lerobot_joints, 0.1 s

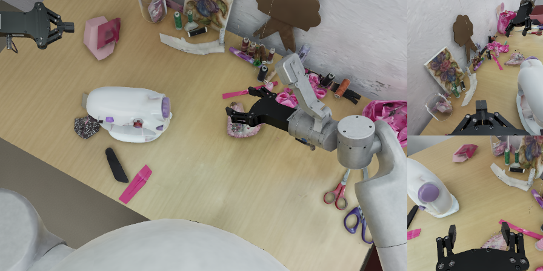R joints 37 30 -54 -93 42 37 33, 418 78 165, 13 85 -51, 93 -28 -23, 71. L joints -71 88 109 -61 -87 -43 -76, 371 465 247, 55 -78 -30, -84 -51 -20, 0. Camera 125 26 905, 24 12 -96, 46 -89 0
{"right_j1.pos": 36.9, "right_j2.pos": 30.4, "right_j3.pos": -53.7, "right_j4.pos": -92.7, "right_j5.pos": 42.4, "right_j6.pos": 36.9, "right_j7.pos": 32.6, "right_grip.pos": 100, "left_j1.pos": -70.9, "left_j2.pos": 87.8, "left_j3.pos": 108.7, "left_j4.pos": -61.0, "left_j5.pos": -86.9, "left_j6.pos": -42.6, "left_j7.pos": -76.1, "left_grip.pos": 0}

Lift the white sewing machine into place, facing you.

{"right_j1.pos": 40.2, "right_j2.pos": 27.1, "right_j3.pos": -56.7, "right_j4.pos": -86.9, "right_j5.pos": 40.7, "right_j6.pos": 33.4, "right_j7.pos": 38.9, "right_grip.pos": 100, "left_j1.pos": -65.6, "left_j2.pos": 86.1, "left_j3.pos": 112.5, "left_j4.pos": -57.5, "left_j5.pos": -94.9, "left_j6.pos": -49.6, "left_j7.pos": -78.6, "left_grip.pos": 0}
